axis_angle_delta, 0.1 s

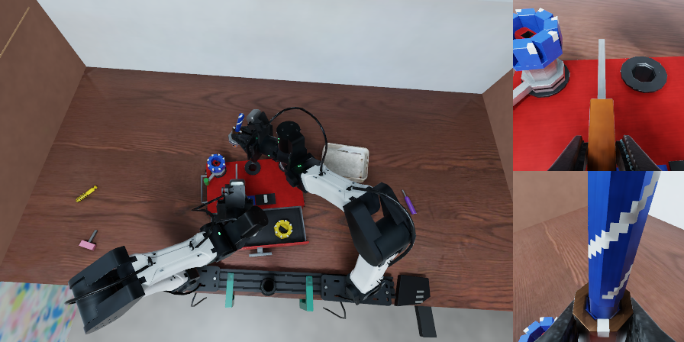R 397 124 207, 44 87 -22, 86 -48 -18, 28. L 249 119 111, 86 7 -51, 9 -100 3, 14. Camera -15 52 931, 38 1 -92, 7 -100 1

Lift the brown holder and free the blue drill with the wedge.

right position: -1.3 -1.7 -1.8; rotation: -0.31 -0.20 -0.93 12.9; gripper: 0.0
left position: -0.4 0.6 -1.3; rotation: 0.80 0.60 -0.04 1.7; gripper: 0.0
